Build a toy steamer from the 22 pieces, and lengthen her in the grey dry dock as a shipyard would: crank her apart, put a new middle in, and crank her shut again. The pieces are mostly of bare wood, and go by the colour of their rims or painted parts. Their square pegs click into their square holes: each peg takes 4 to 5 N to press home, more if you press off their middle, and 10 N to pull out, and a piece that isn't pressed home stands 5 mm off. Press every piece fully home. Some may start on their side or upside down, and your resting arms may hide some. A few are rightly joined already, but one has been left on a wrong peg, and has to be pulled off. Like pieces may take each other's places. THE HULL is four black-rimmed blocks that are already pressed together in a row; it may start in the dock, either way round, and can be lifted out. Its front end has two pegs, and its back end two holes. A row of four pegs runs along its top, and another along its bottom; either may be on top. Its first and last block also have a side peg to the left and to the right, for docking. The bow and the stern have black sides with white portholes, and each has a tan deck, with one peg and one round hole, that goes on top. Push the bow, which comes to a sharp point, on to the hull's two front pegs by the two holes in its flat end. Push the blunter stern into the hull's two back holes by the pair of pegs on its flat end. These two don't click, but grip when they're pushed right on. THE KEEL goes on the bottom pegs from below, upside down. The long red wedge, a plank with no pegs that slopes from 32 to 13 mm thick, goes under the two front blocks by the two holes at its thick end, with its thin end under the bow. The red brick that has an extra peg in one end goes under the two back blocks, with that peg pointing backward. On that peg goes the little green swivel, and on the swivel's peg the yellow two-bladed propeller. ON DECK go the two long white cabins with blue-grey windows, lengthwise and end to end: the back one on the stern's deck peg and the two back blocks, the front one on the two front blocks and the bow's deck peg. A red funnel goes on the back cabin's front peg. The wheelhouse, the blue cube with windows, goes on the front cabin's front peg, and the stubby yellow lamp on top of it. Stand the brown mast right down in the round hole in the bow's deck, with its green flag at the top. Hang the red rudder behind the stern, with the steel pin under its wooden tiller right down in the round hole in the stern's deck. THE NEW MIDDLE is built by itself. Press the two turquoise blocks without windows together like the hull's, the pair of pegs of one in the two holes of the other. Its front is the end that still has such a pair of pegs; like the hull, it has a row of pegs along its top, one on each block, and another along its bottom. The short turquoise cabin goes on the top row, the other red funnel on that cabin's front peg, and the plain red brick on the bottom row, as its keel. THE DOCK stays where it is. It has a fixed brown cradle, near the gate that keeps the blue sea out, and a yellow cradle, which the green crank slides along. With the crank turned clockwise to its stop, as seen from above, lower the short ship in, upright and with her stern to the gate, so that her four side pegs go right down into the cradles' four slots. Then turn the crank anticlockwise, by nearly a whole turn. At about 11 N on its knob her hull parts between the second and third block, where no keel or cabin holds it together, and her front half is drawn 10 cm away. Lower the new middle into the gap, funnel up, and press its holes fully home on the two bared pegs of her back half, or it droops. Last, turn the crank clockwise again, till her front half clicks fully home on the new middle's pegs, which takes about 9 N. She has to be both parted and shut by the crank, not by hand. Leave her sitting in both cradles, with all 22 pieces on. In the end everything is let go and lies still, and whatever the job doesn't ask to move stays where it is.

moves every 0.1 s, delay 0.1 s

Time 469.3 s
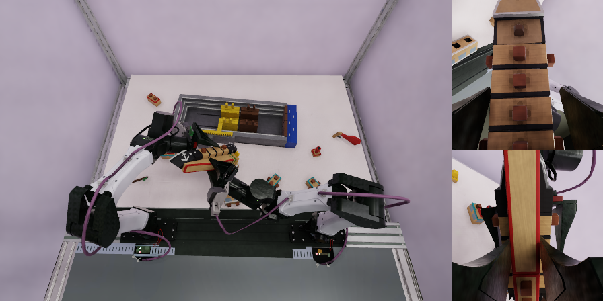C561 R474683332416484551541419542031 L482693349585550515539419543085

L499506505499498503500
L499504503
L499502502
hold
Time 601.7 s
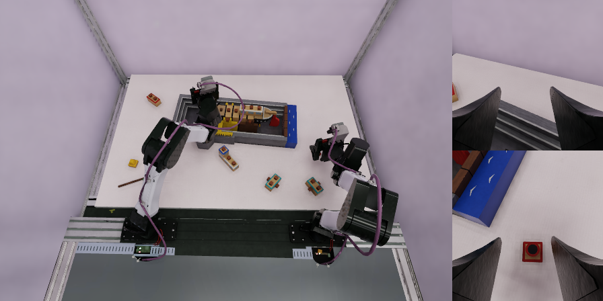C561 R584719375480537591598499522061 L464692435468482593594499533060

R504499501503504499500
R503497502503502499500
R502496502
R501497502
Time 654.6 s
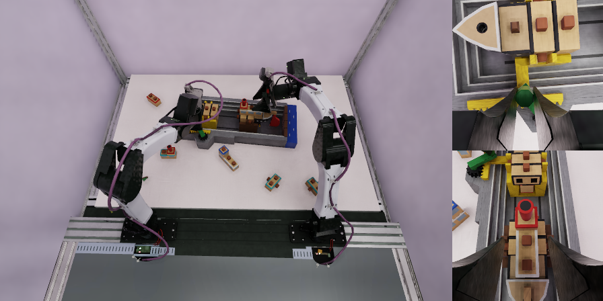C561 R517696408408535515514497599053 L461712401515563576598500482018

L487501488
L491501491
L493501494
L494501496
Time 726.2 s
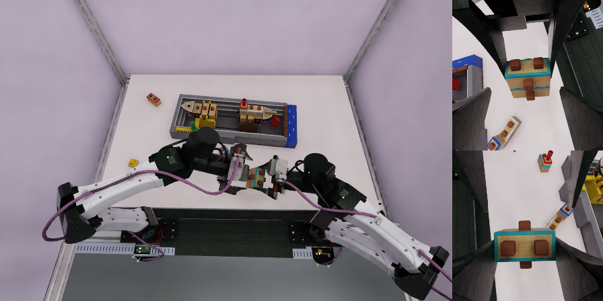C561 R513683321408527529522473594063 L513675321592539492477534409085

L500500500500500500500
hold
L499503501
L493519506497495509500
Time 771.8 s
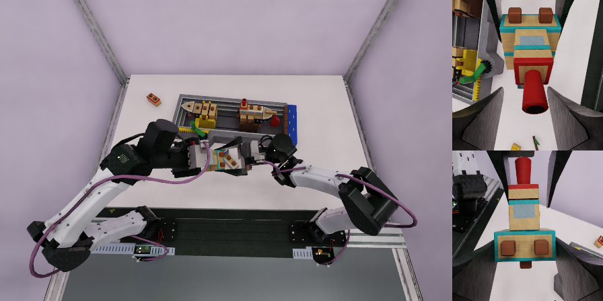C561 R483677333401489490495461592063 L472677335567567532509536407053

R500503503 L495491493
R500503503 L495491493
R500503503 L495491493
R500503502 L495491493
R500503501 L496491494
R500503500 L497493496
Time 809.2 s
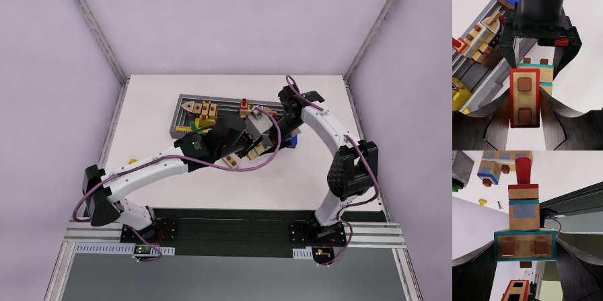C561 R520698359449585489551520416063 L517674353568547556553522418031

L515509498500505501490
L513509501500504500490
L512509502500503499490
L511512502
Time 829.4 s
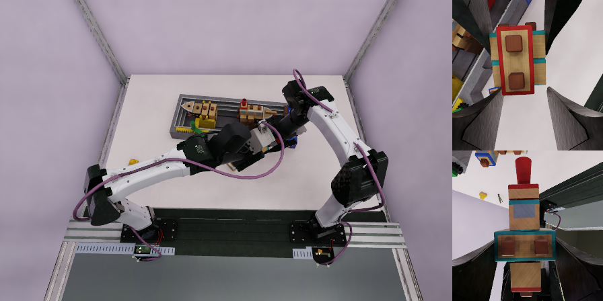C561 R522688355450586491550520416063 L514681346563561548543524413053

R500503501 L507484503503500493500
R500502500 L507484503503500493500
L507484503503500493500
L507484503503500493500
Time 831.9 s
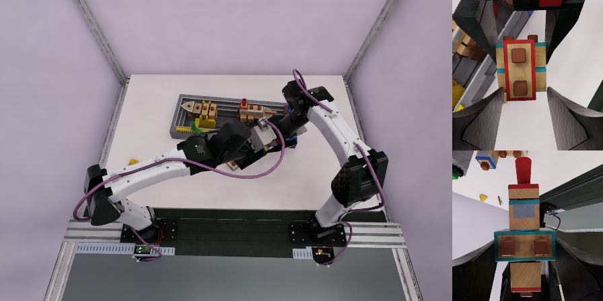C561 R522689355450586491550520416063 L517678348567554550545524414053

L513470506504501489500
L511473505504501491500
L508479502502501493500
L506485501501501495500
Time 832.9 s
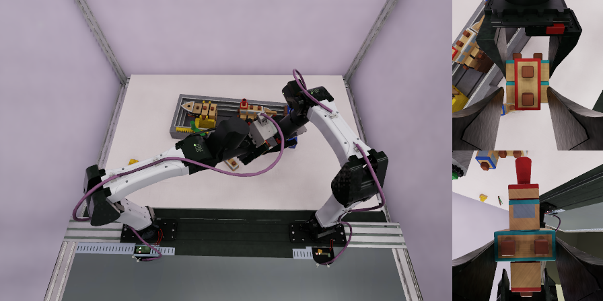C561 R522689355450586491550520416063 L518672349571547553548523415053

L496485492
L495488492
L496490492
L497490493
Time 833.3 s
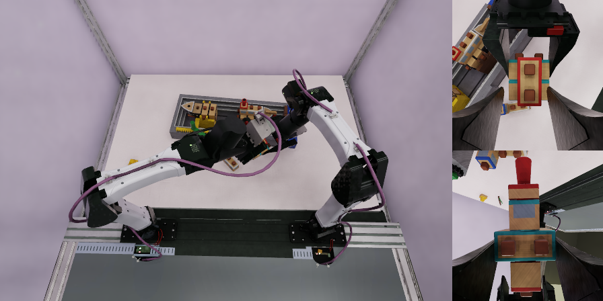C561 R522689355450586491550520416063 L517670349571546553548522415053

L498491493
L498492494
L498492495
L498492495
L499491495
L499491495
L499491495
L499491495
L499491495
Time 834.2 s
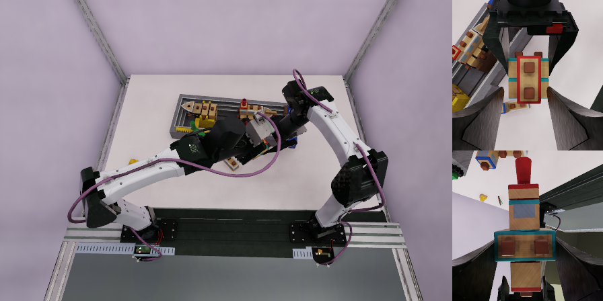C561 R522689355450586491550520416063 L517670348571546553548522415053

L499491495
L499493497
L499496499
hold
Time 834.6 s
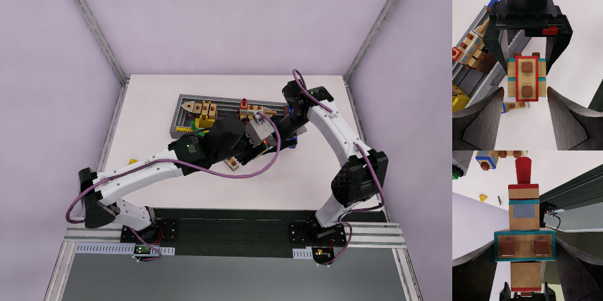C561 R522689355450586491550520416063 L517667347572545552548522415053

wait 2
L503507504
L507513508
L507513508
L510518510
L511525510
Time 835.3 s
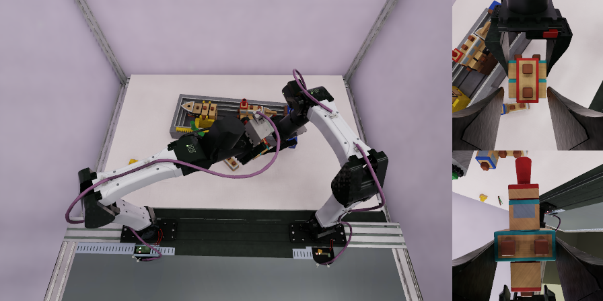C561 R522689355450586491550520416063 L518666347573543553548522415053

L512529511
L510531511499501503500
L509528511
L508526510
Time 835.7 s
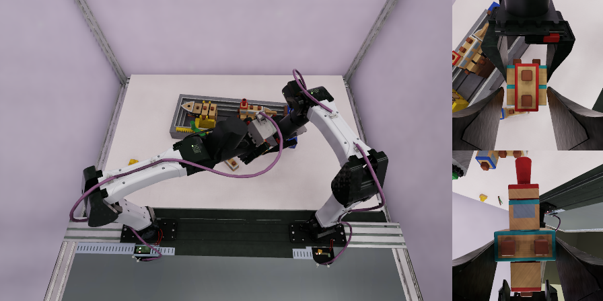C561 R522689355450586491550520416063 L520670349573543553549522416053

L508525509
L508525507499502502500
L507525506498502503500
L507524506498502503500
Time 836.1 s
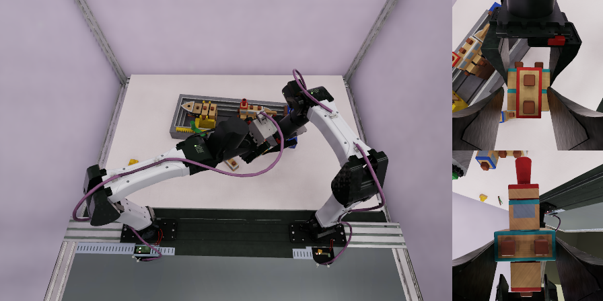C561 R522689355450586491550520416063 L521671351573543554549522416053

L506523506499502503500
L505521505499502503500
L504519504499502502500
L503519504499502503500
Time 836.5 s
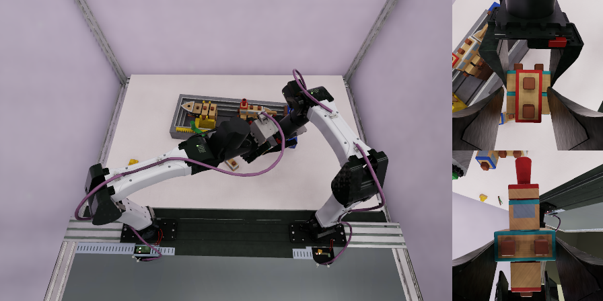C561 R522689355450586491550520416063 L521672351573543554550522416053

L503520503499502503500
L503521503498502503500
L503520503498502503500
L503521503498502503500
L503521503499502503500
L502521503499502503500
L502520503499502503500
L502520503499502503500
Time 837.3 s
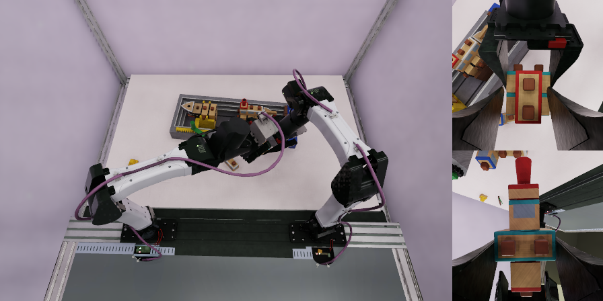C561 R522689355450586491550520416063 L522672351573543554549522416053

L503518503499502503500
L503519503499502503500
L502519503498502503500
L502519503498502503500
L502518503499502503500
L502518503499502503500
L502518503499502503500
L503519503499502503500
L503519503499502503500
L503518503499502503500
L503519503498502503500
L503519503498502503460
L503519503499502503460
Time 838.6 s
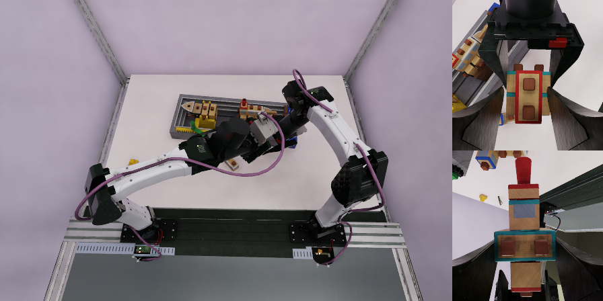C561 R522689355450586491550520416063 L522672351573542554550522416042

L502519503499502503460
L501518505499501504470
L501518505499500503470
L501518504499501503470
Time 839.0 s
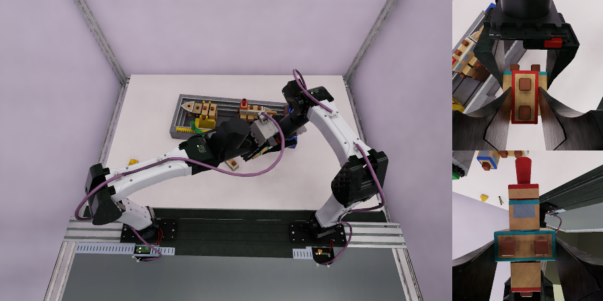C561 R522689355450586492549520415063 L522673351574543552548521415031

L501518505499501504490
L501518505499501504490
L501518505499501504490
L501518505499501503490
L501518504499501503490
L501518505499500504490
L501518505499501504490
L501518505499501504490
L501518505499501504490
L501518505499500503490
L501518505499500503490
L501518504499500503490
L501518504499500503490
R490480495500498510490 L485549495492500518490
R481461489500497519490 L470581486484499533490
R481461489501497519490 L470580486485499532490
R481462489501497518490 L471578487485499531490
R482462490500498518490 L470577488486499530490
R482462490500498518490 L470577488486499529490
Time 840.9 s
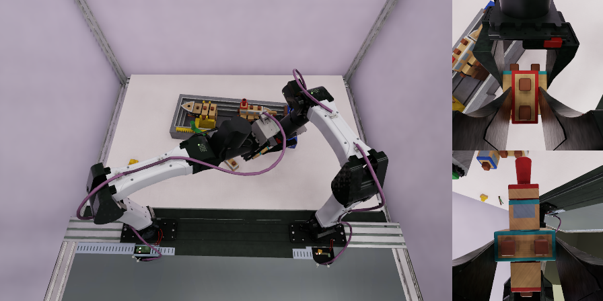C561 R522689355450586492550521416063 L522673351573545552548521415031

R482462490500498518490 L470577487487499529490
R482463490500498518490 L471577487487499529490
R482462490500498518490 L471577487487499529490
R482463490500498518490 L470577489487499529490
R482463490500498518490 L470577489487499529490
R482463490500498518490 L470578489487499529490
R482463490500498518490 L470578488487499529490
R482463490500498518490 L470577488487499529490
R482463490500498518490 L470577488487499529490
R482464490500498518490 L470578488486499529490
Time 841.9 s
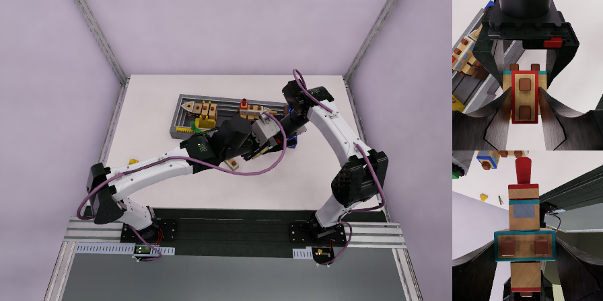C561 R522688355450586492550521416063 L522672350573544552548522415031

R482465491500498517490 L471579488486499529490
R482468491499497517490 L471581489485498529490
R482470492499497517490 L470584490485498529490
R482471492499497517490 L470584490485498529490
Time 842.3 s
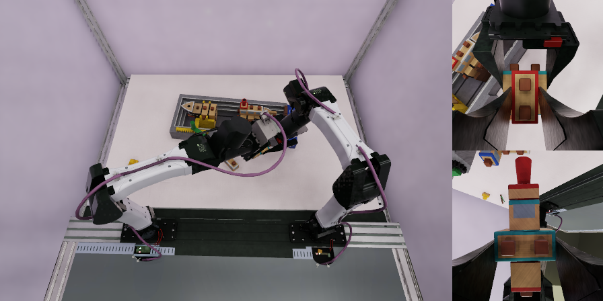C561 R522687355449586494549523416063 L522671350573544552547523415031

R482471492498497517490 L471584490485498529490
R482471492498497517490 L471584490484498529490
R482471492498496517490 L470585490484498529490
R482471492498496516490 L470584490484498529490
R482471492498497517490 L470584490484498529490
R482471492498497517490 L471584490484498529490
R482472492498496517490 L470585490484498529490
R482471492498496516490 L470585490484498529490
R500500500500500500490 L500500500500500500490
hold
L499503500
R499502500 L498507501
R498505501 L498510502498499502490
R497505501 L498511502498499503490
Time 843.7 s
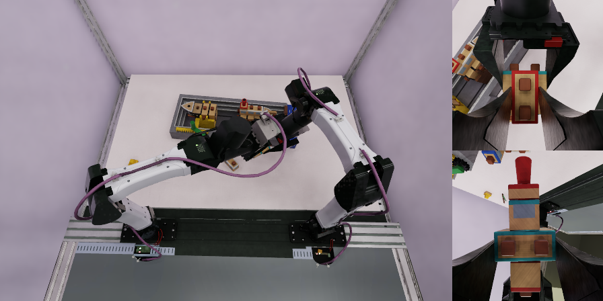C561 R522685354449586496548525416063 L523669349574542552546524414031

R497505501 L498511502498499503490
R498505501 L498508502498499502490
R498505501 L499503501499500501490
R497505501 L500501500500500500490
R497506502
R498505501
R498505502
R498505502
R497505502
R497505502
R497505502
R497506502
R497506502
R498505502
R498506502
R498505501
R497506502
R498506502
R498504501
R499501500499500500490
R500500500
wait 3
L500502501
hold
hold
L500502501
L500502501
L500502501
L500502501
L500503501
L499503501
L499503501
L499503501
L500502500
L500500500
L500500500500500500514
hold
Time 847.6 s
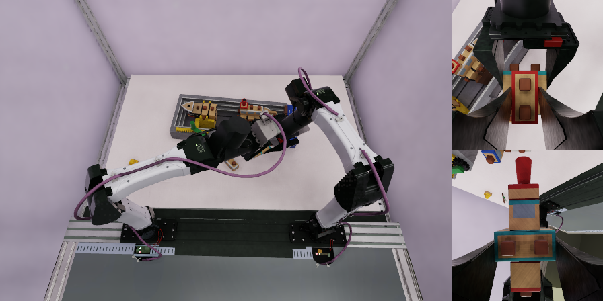C561 R523684354449586496548524415063 L523669349575542552546524414031

L499499499500500500523
R503507502501501497490 L498497498500500500512
R506510504502501494490 L492492493501501500507
R506511504502501494490 L487489489
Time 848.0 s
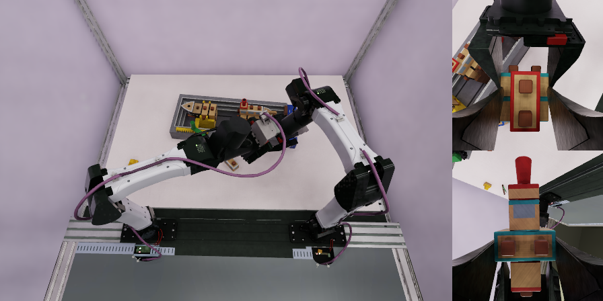C561 R521682353445583494547525416063 L522670349574542552546523414053

R506511504502501494490 L486488489
R506511504502501494490 L485485487
R506511504502501494490 L485486488
R506511504502501494490 L486491487
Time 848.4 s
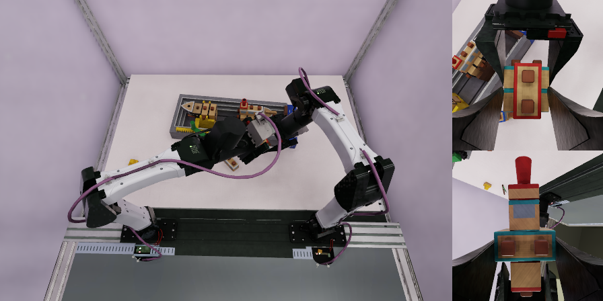C561 R521682353445583494547525416063 L519666348575541552547523415053

R506511504502501494490 L486493488
R505510504502501495490 L488494488
R504508503501501496490 L490494489
R503506502 L491494488
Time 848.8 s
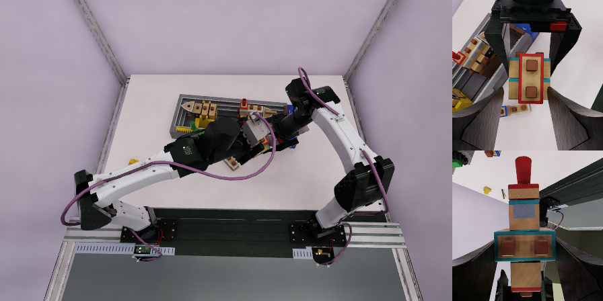C561 R522683354448585495548525416063 L516665347574541553547523415053

R502505501 L491494488
R501505501 L491494488
R501504501 L493495489
R501504500 L494496491
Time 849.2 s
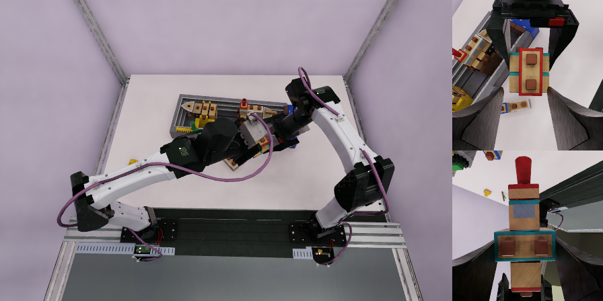C561 R522684354449586496548525416063 L514664345574541553547523415053

R501504501 L496497492
R501504501 L497498492
R501504500 L497497492
R501504500 L497497492
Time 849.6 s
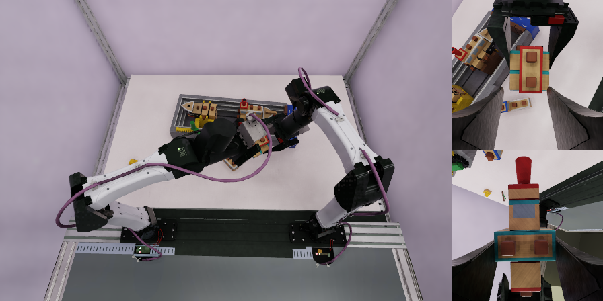C561 R522684354449586496548524416063 L514664345574541553547523415053

R501504500 L497497492
R501504500 L498497492
R501504501 L498497492
R501504501 L498496492
R500503501 L497496493
R500503501 L497496493
R500503501 L497496493
R500503500 L497496493
R500502500 L497496493
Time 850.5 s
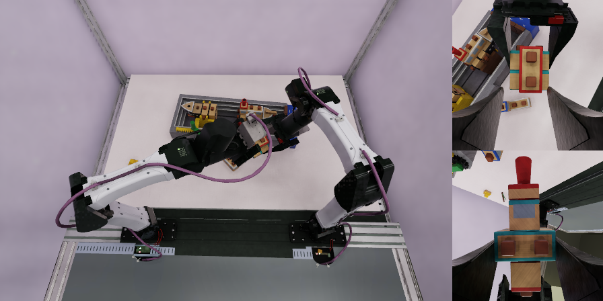C561 R522684354449586496548524416063 L514664345574542553547523415053

R500502500 L498496493
L499496495
L500497498
L500498500
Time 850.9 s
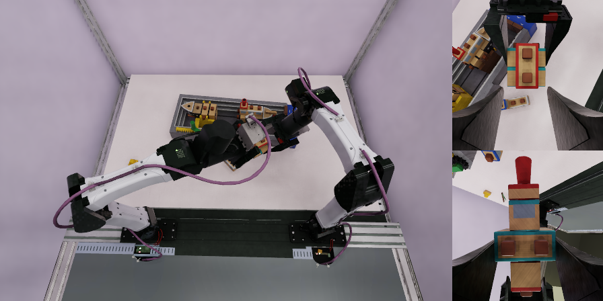C561 R522684354449586496548524416063 L513664343574542552546524414053

L500498500
L501497500
L501497500
L501497500
L501497500
L501497500
L501497500
L501497500
R498501503505498497490 L487498502498495500500
R496502507509496494490 L472499505495491500500
R493502510513495491490 L458500507492486501500
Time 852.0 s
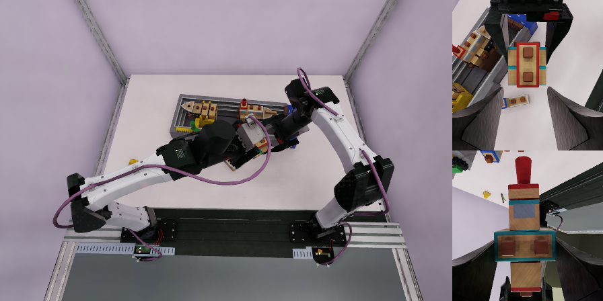C561 R522685354451587496550525417063 L511664343573543553547523415053

R493501513516494490490 L450502508490484501500
R494499516517495490490 L451507510489483502500
R495496520519495490490 L452513509488484504500
R494494522520495490490 L452517508487484504500
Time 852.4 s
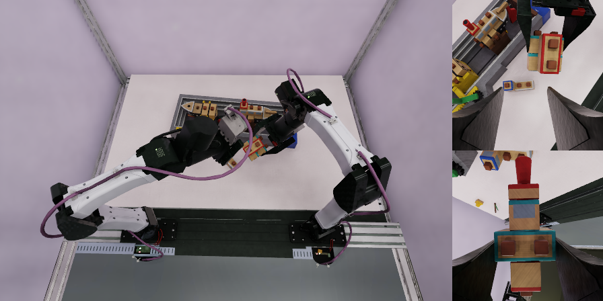C561 R519687354460592503558527423063 L497662346565546560560517422053

R494493523520495490490 L453517507488484504500
R493494523520495490490 L452516506488484504500
R494494524520495489490 L453518504487485504500
R494495525520495490490 L454520505487485504500
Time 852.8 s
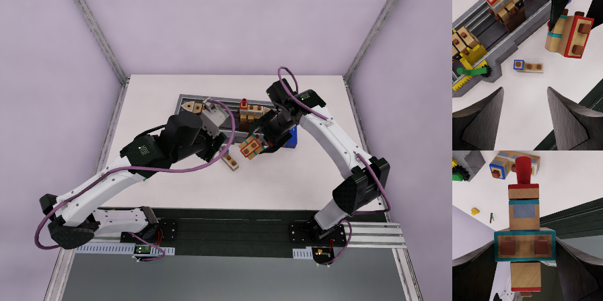C561 R517687357469594514566532432063 L482664349554553565572512431053

R493495526520495489490 L454522504486485503500
R493494527521495490490 L456523502486487503500
R493494527521495490490 L457524500486487502500
R493493528522495490490 L458525500486488502500
